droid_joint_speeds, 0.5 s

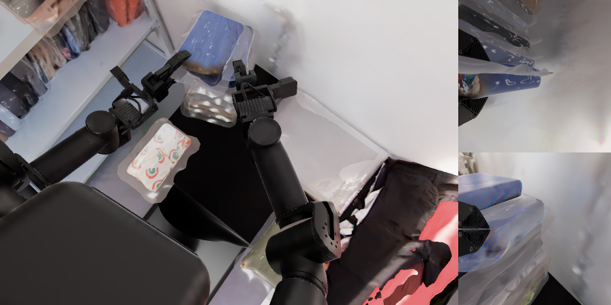R joints -46 -3 73 -58 -131 -4 -17, 550 191 242, 52 64 -56, -36 -44 -83, 0. L joints 19 22 -1 -91 110 3 -20, 463 319 261, 99 -10 -7, 7 -1 100, 38. Camera 194 -49 1044, 14 11 -98, 60 -80 0

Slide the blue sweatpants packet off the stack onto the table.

[-0.07, -0.02, 0.13, -0.02, -0.13, -0.06, 0.03, 1.00, 0.55, 0.01, 0.12, -0.31, -0.01, -0.02, -0.22, 0.76]
